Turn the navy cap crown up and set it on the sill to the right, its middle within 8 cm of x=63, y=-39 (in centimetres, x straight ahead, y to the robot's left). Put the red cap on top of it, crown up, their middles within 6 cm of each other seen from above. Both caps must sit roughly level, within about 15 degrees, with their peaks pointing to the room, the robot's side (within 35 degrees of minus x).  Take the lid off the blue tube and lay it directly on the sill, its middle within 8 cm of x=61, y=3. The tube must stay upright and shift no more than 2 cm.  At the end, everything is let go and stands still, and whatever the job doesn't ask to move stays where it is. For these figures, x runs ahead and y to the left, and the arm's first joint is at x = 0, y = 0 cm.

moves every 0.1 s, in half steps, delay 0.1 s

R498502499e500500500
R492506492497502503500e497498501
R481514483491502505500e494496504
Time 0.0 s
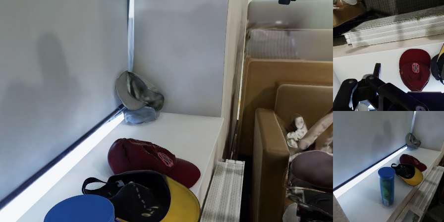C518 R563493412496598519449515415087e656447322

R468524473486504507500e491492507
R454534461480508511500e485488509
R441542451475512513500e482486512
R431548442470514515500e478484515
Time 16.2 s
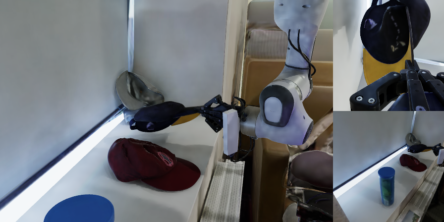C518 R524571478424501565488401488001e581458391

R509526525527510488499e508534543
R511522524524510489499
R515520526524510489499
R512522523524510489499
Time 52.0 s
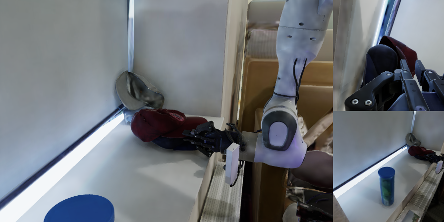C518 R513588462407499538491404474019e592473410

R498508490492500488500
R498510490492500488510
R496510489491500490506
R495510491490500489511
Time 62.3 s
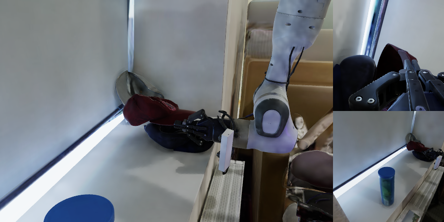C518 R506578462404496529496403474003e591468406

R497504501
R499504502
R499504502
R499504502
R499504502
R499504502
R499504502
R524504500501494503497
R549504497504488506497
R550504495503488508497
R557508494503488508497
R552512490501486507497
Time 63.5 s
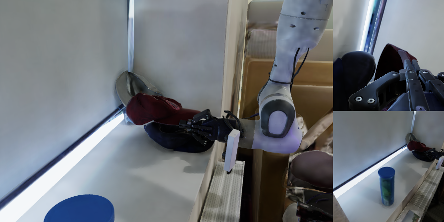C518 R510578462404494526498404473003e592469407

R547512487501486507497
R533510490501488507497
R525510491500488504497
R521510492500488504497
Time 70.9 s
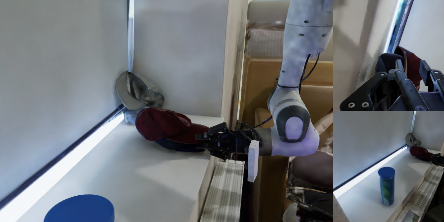C518 R523592459402509520486404476029e593472409

R499506502
R499508502
R500512500
R500514500
R507516494
R513516490
R521516483
R527514479
R534510471502498501500
R543504462503498499500
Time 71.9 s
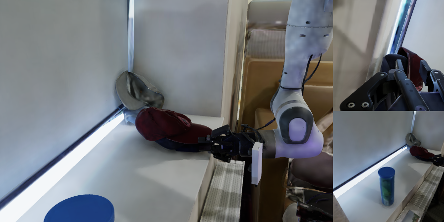C518 R526595457403512521484404479029e594471409

R548488455505496498500
R548472449506496496500
R534432451508496492505
R521398452510498487505
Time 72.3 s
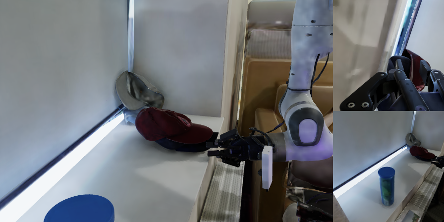C518 R532595452404515522480404479030e595467406

R508372451512498481509
R500356450512500477505
R498350449512500477509
R500348450510504476500
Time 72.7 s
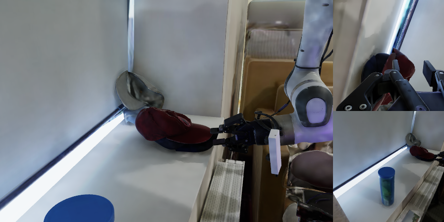C518 R533581448405523523472407476040e598454394

R501388461507504483500
R503426473506502492500
R505464483
R505492493
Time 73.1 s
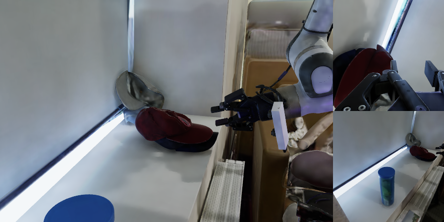C518 R533565443408530525464411473044e604440374

R503504499
R500504504
R499502506
R499502506
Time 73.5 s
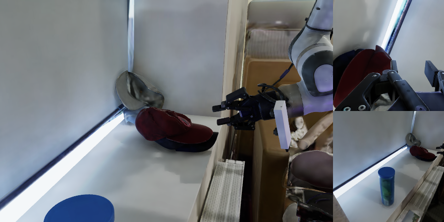C518 R533564442408530526464411473044e605439372

R499502506
R499502506
R499502506
R498502504
R497502501
R496502498
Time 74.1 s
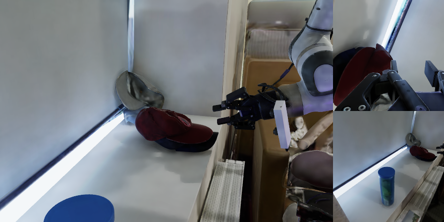C518 R534564443408530526463411473044e605439373

hold
hold
hold
hold
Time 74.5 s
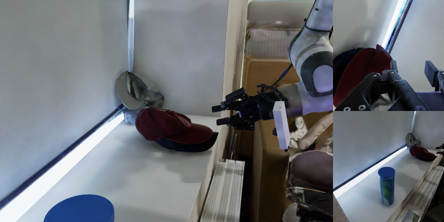C518 R533565443408530526463411472044e604439373

hold
R485488474505490493505
R469478450513478486505
R471478451511478485500
R466468437515474480505
R464462428517470477505
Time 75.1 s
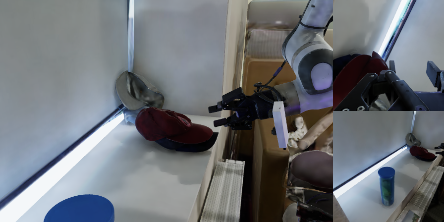C518 R529564437407533518462415464050e605438370

R471468435515476480500
R468464427516474478506
R469464419517472477506
R477470431513478480505
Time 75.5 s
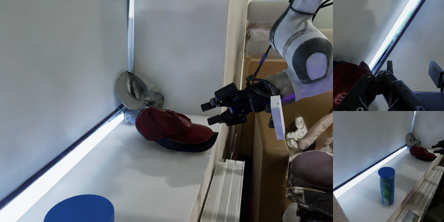C518 R523560429409541508460423451060e606436362

R475466426514476478506
R473464421515474476506
R481470433511480481506
R477468427513478480500
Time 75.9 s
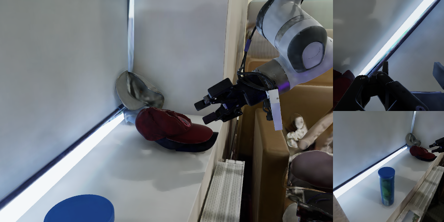C518 R518557421413549500461430440066e607434355

R476468418515474476500
R485474433511480479500
R481470427514478478506
R482468420517474477506
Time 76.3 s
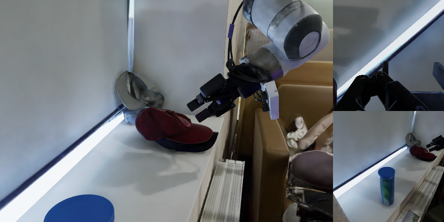C518 R513554412419558493463439430067e610433348

R489474434512480481505
R486472426513478480500
R486470422516476478500
R491476435512482481500
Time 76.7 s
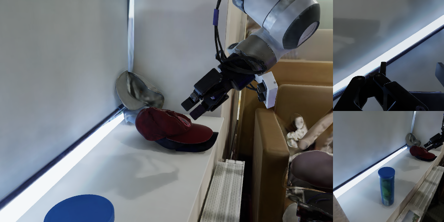C518 R509551401427567485470449419072e612433341

R486472431515480480500
R484472426518478477500
R489476439514482482500
R483472434517480481506
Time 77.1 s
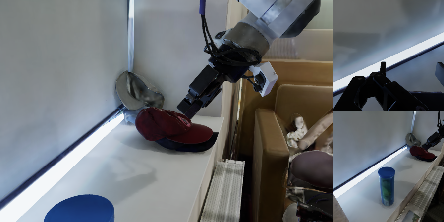C518 R505548391437575481477459412072e615433336

R480468430518478479506
R482472445515484485505
R478468436516480483500
R475468431517476481500
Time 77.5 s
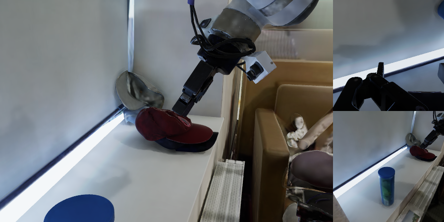C518 R503546383446582480484467407079e616433332

R481472444513482484500
R476468433512480483500
R478468425513476480500
R483472438512480483500
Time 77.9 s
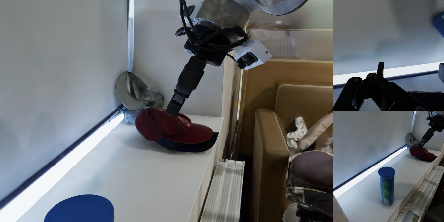C518 R499543374456588482494476403079e616434329

R478468434512478481506
R478468430515476480506e501502494
R483472443512482483505
R476474435512482483500
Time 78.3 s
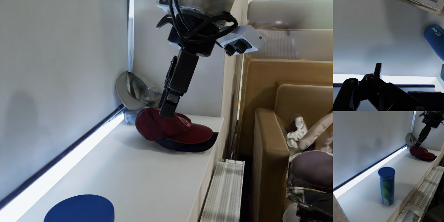C518 R496540364467593484505485401085e616434327

R473478425511478481500
R474482434510482482500
R468486427510482482500
R463490423510482482500
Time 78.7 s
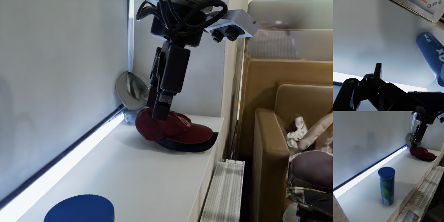C518 R492537354477597488517492402085e614434327

R466492431507486483500
R461496424506486485500
R459498424506486485500
R461500424506488485500
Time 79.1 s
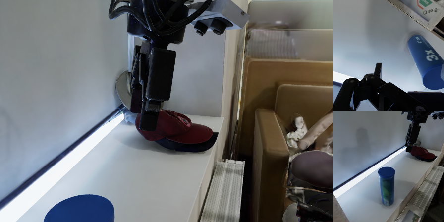C518 R488537344484598492526496403085e610434329

R458502421506488485500
R455502422506488485500
R456504425504490486500
R465502444500494489500
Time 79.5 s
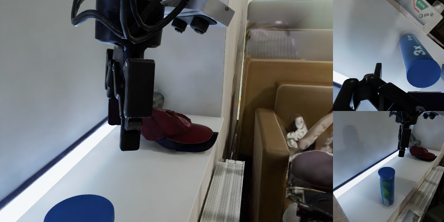C518 R482538332491599496534500406085e603434334

R470500454500496489500
R475500461502496490500
R478500460502496490500
R481500459501498492500
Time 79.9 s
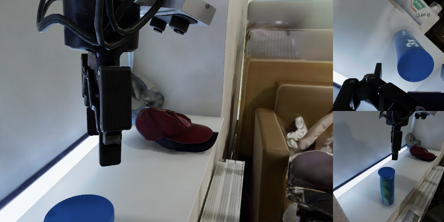C518 R478539325495600498539500408085e595435341

R484500461501498492500
R488500467502500494500
R491498470502500494500
R493498471502500494500
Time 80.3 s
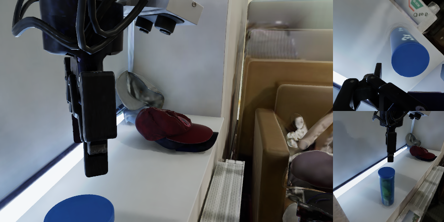C518 R476540322497600498541499409085e591437345

R494498473502500494500
R493498475502500494500
R497498481502502494500
R500498485
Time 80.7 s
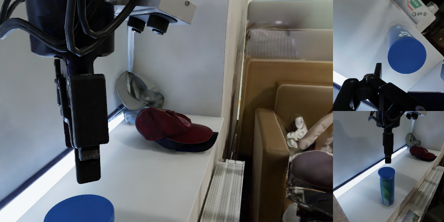C518 R474540319498600498543499410085e588438347

R501498487
R502498490
R504498491
R503498493
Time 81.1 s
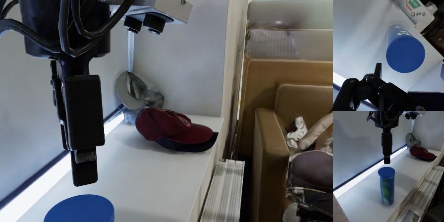C518 R474540318499600498542499409085e587438347

R502498496
hold
hold
hold
